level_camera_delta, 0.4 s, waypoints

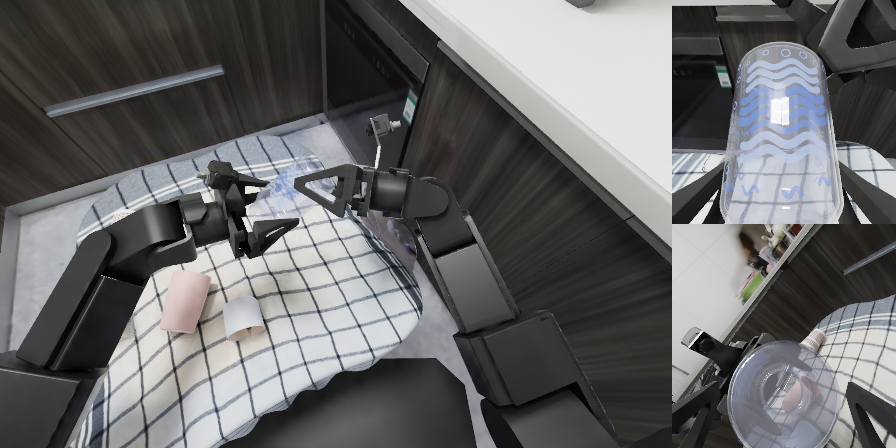R -34 355 277, -98 5 20, 17 74 65, 99. L -81 389 258, 86 26 44, 46 2 -89, 68. Base. Camera 615, 0 87 50, 100 0 0

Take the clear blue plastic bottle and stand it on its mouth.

R485500504499500501495 L500500500500500500494
